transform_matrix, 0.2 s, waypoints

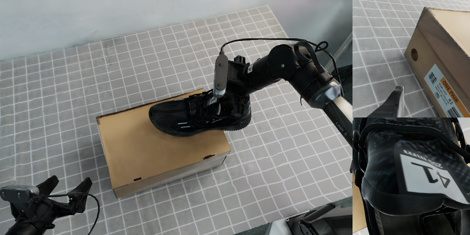R 352 -157 224, 33 34 -88, 90 -38 20, 6. L 254 257 161, 71 -54 -45, -40 -84 36, 98. Camera 26 58 810, 44 -13 -89, -28 -96 0
right matrix: 0.265 0.905 0.333 0.352 0.860 -0.378 0.343 -0.157 0.436 0.196 -0.878 0.224; gripper: 0.006
left matrix: 0.577 -0.403 0.710 0.254 0.076 -0.839 -0.538 0.257 0.813 0.364 -0.454 0.161; gripper: 0.098

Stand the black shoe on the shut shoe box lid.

right matrix: 0.225 0.919 0.325 0.361 0.877 -0.336 0.343 -0.124 0.424 0.208 -0.881 0.221; gripper: 0.000
left matrix: 0.577 -0.404 0.710 0.254 0.074 -0.840 -0.538 0.257 0.814 0.363 -0.454 0.161
